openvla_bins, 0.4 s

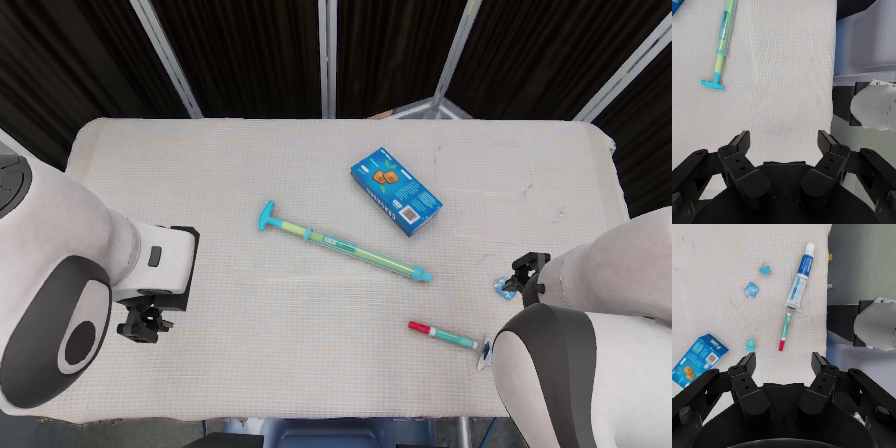R 259 133 566, -2 36 93, -8 93 -36, 72. L -239 100 561, 0 37 93, -4 93 -37, 85. Camera 870, 1 -37 -93

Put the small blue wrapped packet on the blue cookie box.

171 119 198 130 151 180 216 128 128 128 128 128 128 255
